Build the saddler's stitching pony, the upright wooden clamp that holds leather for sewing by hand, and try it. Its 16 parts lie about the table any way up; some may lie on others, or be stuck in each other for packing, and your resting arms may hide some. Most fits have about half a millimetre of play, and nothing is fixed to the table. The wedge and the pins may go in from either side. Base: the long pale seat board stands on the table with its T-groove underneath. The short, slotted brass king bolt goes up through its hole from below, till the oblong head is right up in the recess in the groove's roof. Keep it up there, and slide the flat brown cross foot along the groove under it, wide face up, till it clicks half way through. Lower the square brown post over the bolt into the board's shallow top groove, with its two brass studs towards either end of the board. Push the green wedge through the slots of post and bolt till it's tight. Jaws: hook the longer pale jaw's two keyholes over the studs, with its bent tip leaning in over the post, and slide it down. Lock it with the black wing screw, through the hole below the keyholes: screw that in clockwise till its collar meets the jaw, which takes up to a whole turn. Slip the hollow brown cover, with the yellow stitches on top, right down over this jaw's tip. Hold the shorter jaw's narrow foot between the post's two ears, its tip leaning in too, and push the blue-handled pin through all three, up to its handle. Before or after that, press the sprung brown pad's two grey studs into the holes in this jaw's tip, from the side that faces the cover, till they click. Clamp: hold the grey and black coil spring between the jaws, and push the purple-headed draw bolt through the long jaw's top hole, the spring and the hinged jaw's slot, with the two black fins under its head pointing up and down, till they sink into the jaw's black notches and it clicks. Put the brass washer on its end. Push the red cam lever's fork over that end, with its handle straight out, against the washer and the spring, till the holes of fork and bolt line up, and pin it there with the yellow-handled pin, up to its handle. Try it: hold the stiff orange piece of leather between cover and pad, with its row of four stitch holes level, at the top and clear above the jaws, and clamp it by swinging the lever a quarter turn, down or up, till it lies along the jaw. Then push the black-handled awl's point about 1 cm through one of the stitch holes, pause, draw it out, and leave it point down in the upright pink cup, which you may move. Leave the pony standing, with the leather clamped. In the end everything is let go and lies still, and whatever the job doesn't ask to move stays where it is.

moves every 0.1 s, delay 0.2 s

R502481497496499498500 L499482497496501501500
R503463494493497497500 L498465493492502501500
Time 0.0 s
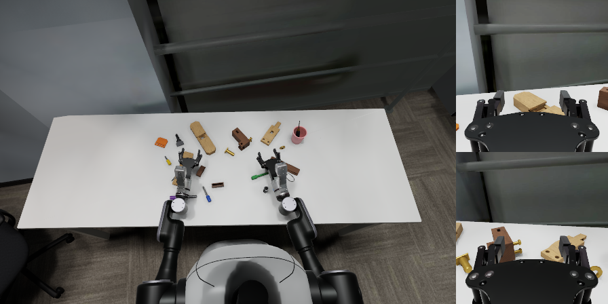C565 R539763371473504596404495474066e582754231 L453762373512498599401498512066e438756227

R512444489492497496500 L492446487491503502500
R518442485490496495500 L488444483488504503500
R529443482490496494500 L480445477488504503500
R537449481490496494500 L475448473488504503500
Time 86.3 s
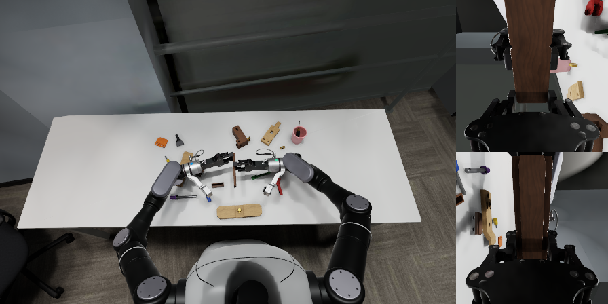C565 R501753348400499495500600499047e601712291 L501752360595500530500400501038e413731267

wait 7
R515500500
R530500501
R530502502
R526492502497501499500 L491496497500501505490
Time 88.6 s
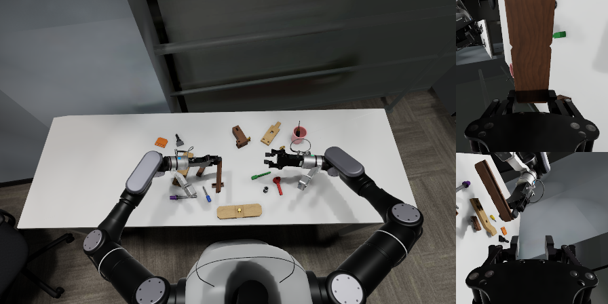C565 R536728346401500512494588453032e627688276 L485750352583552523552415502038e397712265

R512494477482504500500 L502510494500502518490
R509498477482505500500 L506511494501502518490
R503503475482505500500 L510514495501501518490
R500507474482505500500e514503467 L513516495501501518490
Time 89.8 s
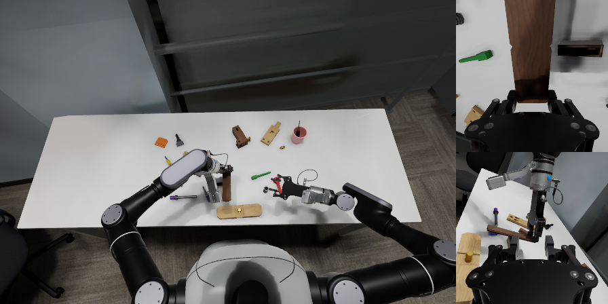C565 R536739323405513528479540411032e638682253 L494770349528593523595470504038e413706284

R482528480488502500500e498511505 L514517501501499513490
R481528483488503501500 L514518501501499513490
R480529482488503501500 L515518501501499512490
R488520487492502500500 L510512500500499507490e523486512
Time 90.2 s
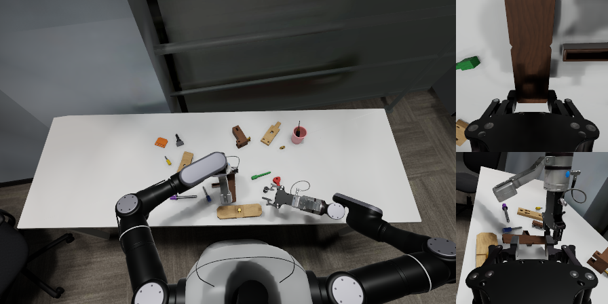C565 R529750316407518531474525407032e637685256 L499777350511596524599488505038e423704291

R487520488492501500500 L509512500500500505490e519483511
R483525489491503501500 L506513505502499507490
R480532485489503501500 L511517502501499507490
R488522488492501500500e495513508 L508512499500500504490
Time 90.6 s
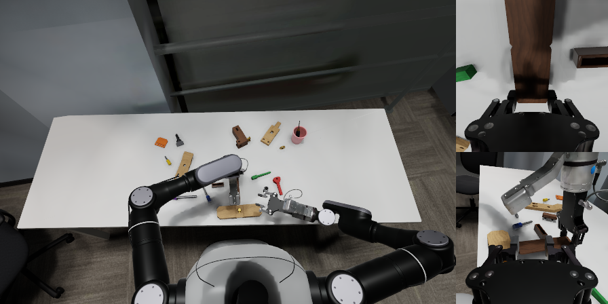C565 R523758312408521532470514406032e635689261 L503782351501597525600497507038e432701295

R489519490494501500500e495514506 L503510499e509490504
R488519494494502500500 L500510500e505487504
R486521491494501500500 L498508502
R489516493495501500500 L500507501
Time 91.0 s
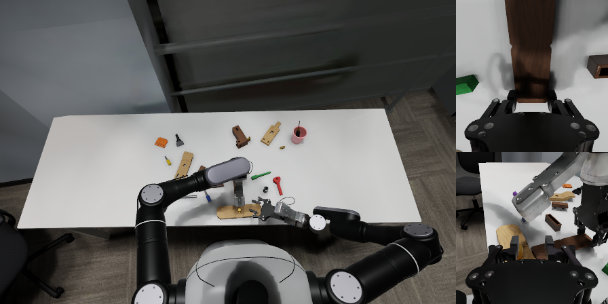C565 R517768307409525532468503405032e632694267 L505787350498597525600500507038e438700297

R493511495497501500500 L501505500
R494509498 L501504499
R494509499 L500502500e503490502
R494507500 Le504488503
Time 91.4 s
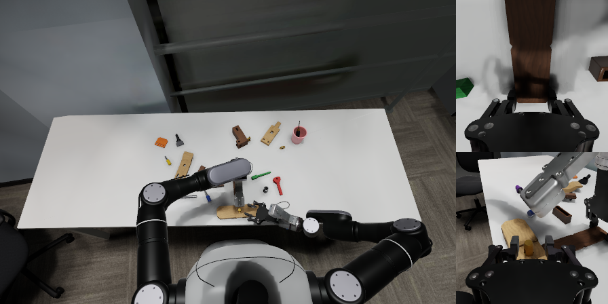C565 R515772306409526533466500406032e629697270 L505788350498597525600501507037e439699297

R494505501
R494505501 L500502499
R494505500 L500502499
R495505500 L500502499
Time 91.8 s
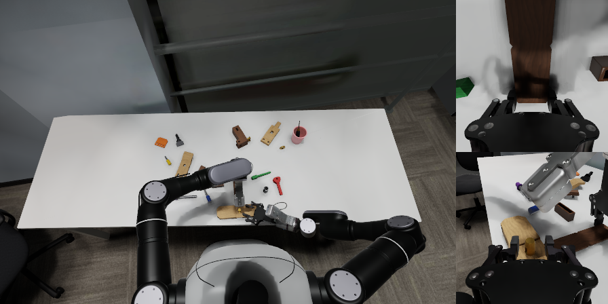C565 R512775306409526532467500406032e627700273 L505788351498597526600501507037e440696298

R496503500 L500502499
Le503492502
Le503492502
hold
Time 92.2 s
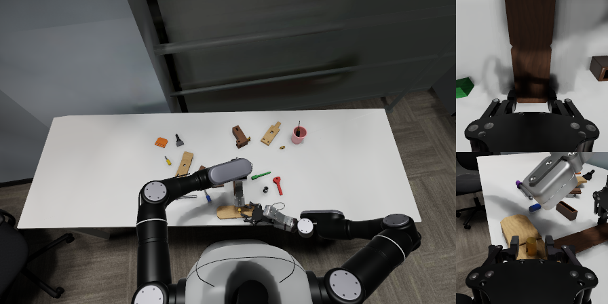C565 R511776306409526532467500406032e626701274 L505788351498597525600501507037e440696298

hold
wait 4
R496504501 L500502499
R493507502
R493507501
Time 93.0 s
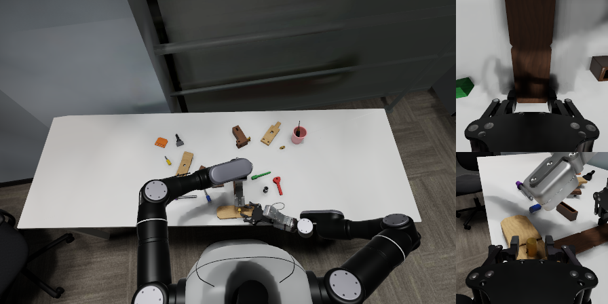C565 R510777307409526532467500406032e625702275 L505788351498597526600501507037e440695298

R495506502
R495505502499499501500
R495505502
R495505502
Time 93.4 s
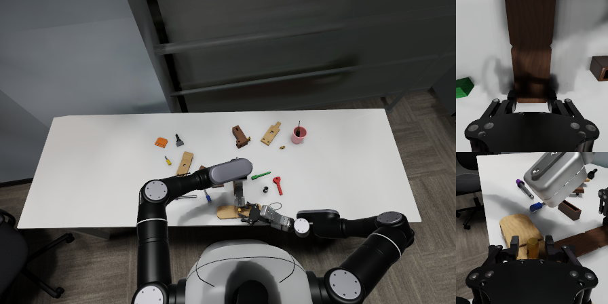C565 R508779307409525532467500406032e623704277 L505788351498597526600501507037e440695298

R495505502
R496505502
R498503501500501500468
R500501500500501500468
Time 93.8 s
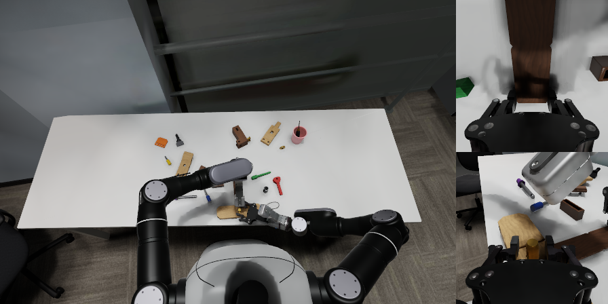C565 R506781308408525531468500405026e621706278 L505788351498597526600501507037e440695298

R500500499500500500480
R500500499500500500485
R500500499500500500485
R500500499500500500485
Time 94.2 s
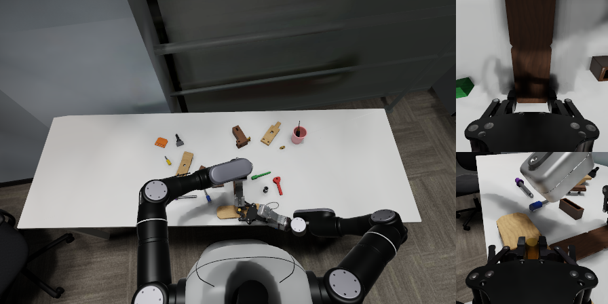C565 R506781308409525532467500406016e621706278 L505788351498597526600501507037e440695298

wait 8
R500498500
R500496500
R500496501
R500498501
hold
hold
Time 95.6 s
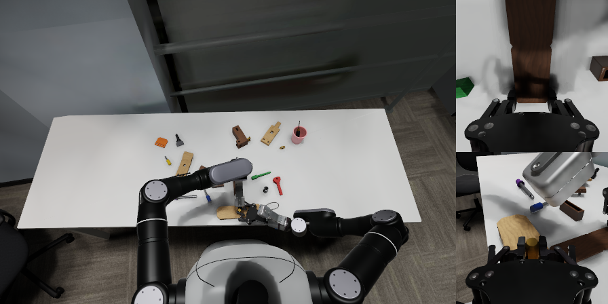C565 R506780308409525532467500406016e621705278 L505788351498597526600501507037e440695298

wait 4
R500499501
R500497501
R500496500
R500496500
hold
hold
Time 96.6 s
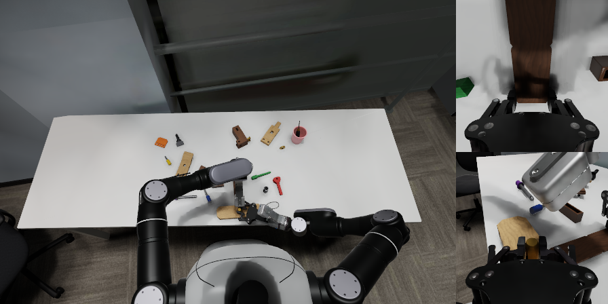C565 R506779308409525532467500406016e622705278 L505788351498597526600501507037e440695298

hold
hold
hold
hold
hold
hold
hold
R500499500
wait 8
L499502499
L498501498
L497501497
L497501497499499500490
L498501495
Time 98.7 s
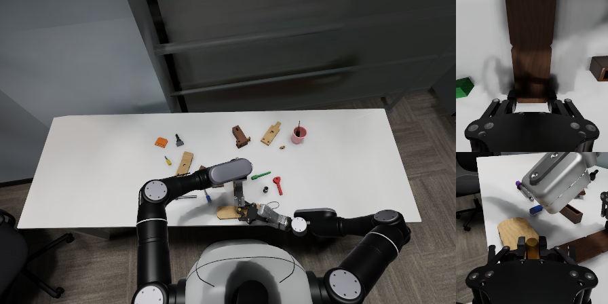C565 R506779308409525532467500406016e622705278 L505788350498597525600500507037e440695298

L499501493
L499501493e501491501
L500501492e501490501
L500501492
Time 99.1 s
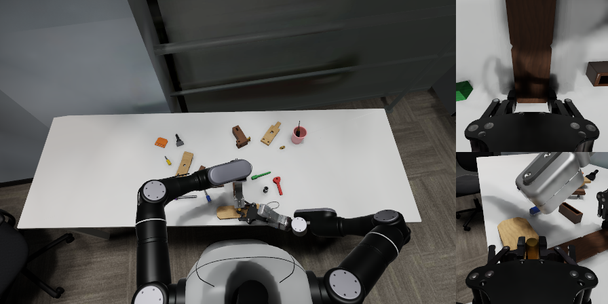C565 R506779308409525532467500406016e622705278 L505788349498597525600500509037e439694298

L501501493
L500501493
L499501492
L499501493
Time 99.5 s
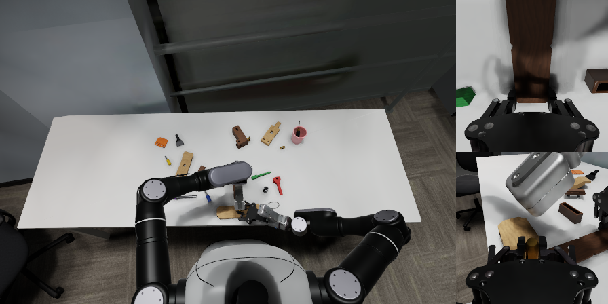C565 R506779308409525532467500406016e622704278 L505788346498597525600500508037e439692298

L499501493
L500501492e501491501
L500501493e502490501
L500501492
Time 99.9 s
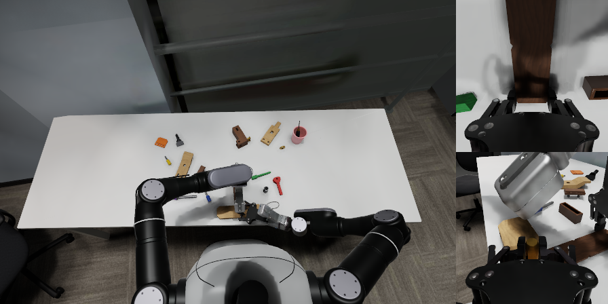C565 R506779308409525532467500406016e622704278 L505788344498597525600500508037e438692298

L500501491
L500501493
L500501493
L500501492
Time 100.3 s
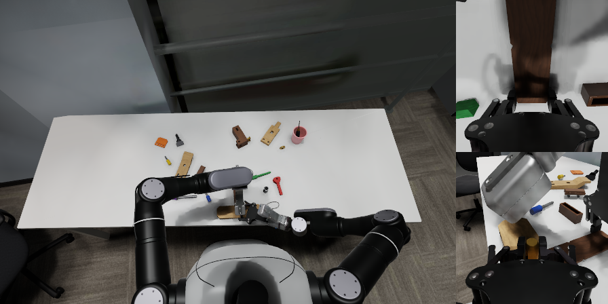C565 R506779308409525532467500406016e622704278 L505788341497597525600500508037e438690299

L500501493
L500501493e502492501
L500501492e502491501
L500501492
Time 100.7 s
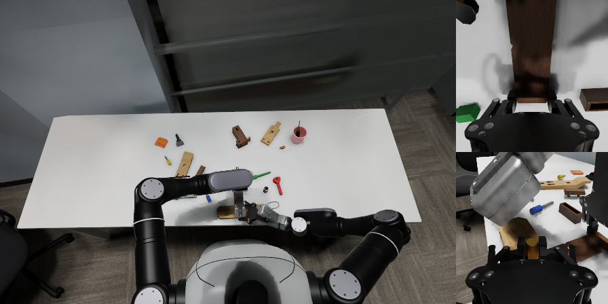C565 R506779308409525532467500406016e622704278 L505788340498597525600500509037e438690299

L500501495
L500501497
L499501498
L499501498
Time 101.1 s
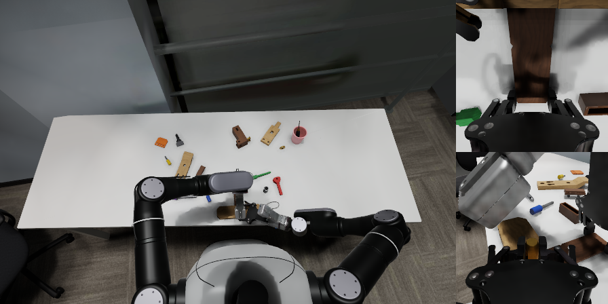C565 R506779308409525532467500406016e622704278 L506788338498597525600500508037e438688299

hold
hold
hold
L500501496
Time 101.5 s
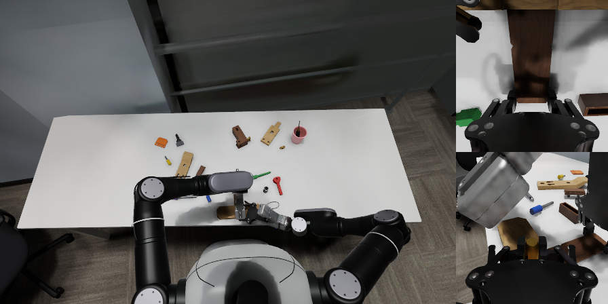C565 R506779308409525532467500406016e622704278 L506788338498597525600500508037e438688299

L500501493
L500501493
L500501493
L500501492
L500501493
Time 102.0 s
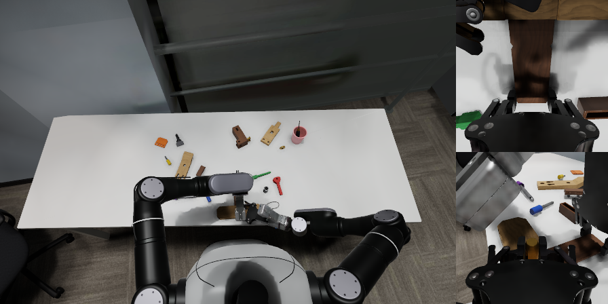C565 R506779308409525532467500406016e622704278 L506788336497597525600500508037e438687299

L500501493e502494501
L500501492e502493501
L500501493
L500500500
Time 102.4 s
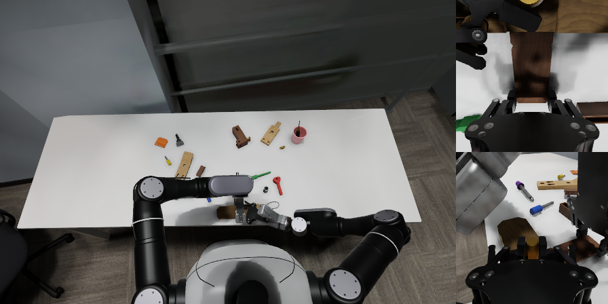C565 R506779308409525532467500406016e622704278 L506788333498597525600500508037e438687299

L500500500
hold
hold
hold
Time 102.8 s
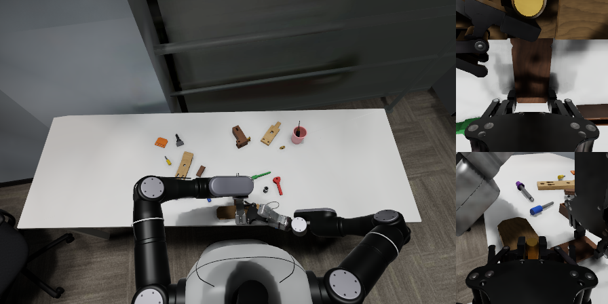C565 R506779308409525532467500406016e622705278 L506788333498597525600501508037e439686299

hold
R500501500
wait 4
L500500497
L500500494
L500500495
L500500495
L500500494
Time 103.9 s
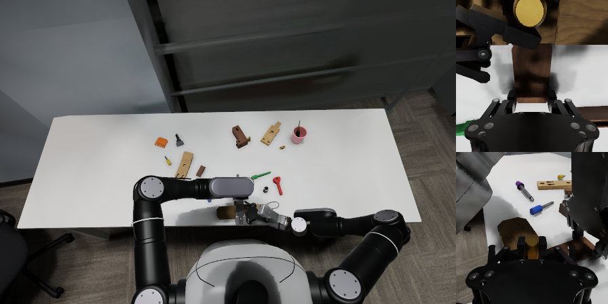C565 R506779308409525532467500406016e622705278 L506788331497597525600501508037e438686299

L500500495
L500500495
L500500493
L500500495e503494500
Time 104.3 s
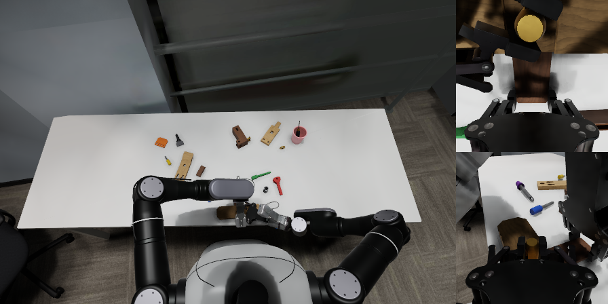C565 R506779308409525532467500406016e622705278 L506788329497597525600501508037e438685299

L500500495e503493501
L501499493
L501500495
L501500495
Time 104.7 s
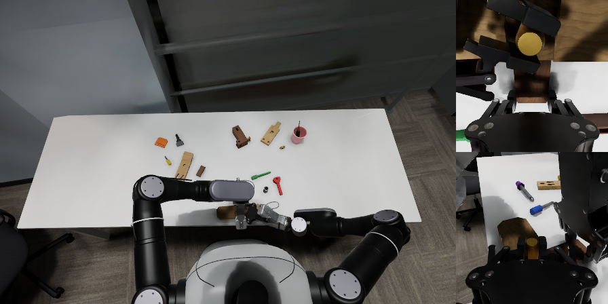C565 R506779308409525532467500406016e622705278 L506788327497597525600501508037e439684299

L501499494501500500490
L501499494
L501499496
L501499498
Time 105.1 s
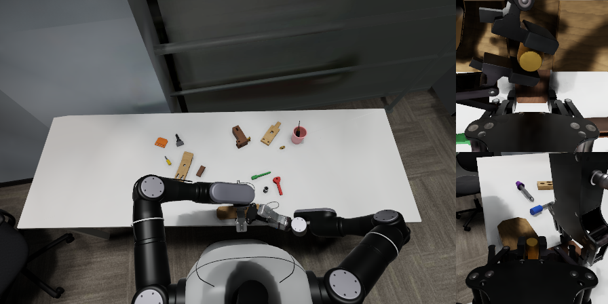C565 R506779308409525532467500406016e622705278 L506788325497597525600501508037e439684299

L501499497
L501499497
L501499497
L501499497
